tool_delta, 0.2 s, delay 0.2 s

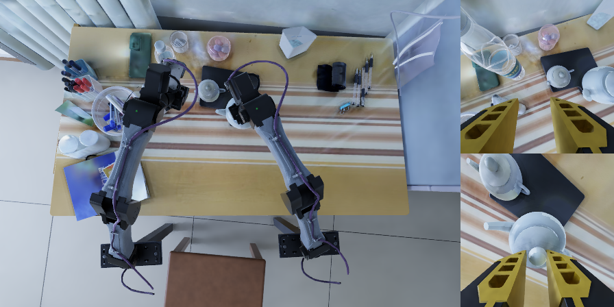R 51 1049 241, -12 97 22, 88 0 47, 23. L -159 990 298, 20 83 53, 94 0 -35, 40. Camera 1173, 1 100 9, 100 -1 0

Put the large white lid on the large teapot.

R500500503500500501477 L500500500500500500501
